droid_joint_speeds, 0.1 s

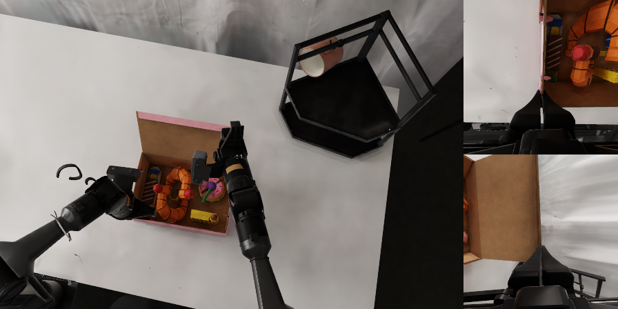R joints 29 92 -79 -2 21 -75, 450 -80 272, 78 35 -52, 54 2 84, 3. L joints -34 93 -62 -1 62 -34, 248 135 95, -1 -1 -100, 4 -100 1, 5. Camera 122 -165 1272, 27 6 -96, 21 -98 0

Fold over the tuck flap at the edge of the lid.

[0.02, -0.15, 0.72, 0.18, -1.19, -0.39, 1.00, 0.00, 0.00, 0.00, 0.00, 0.00, 0.00, 1.00]
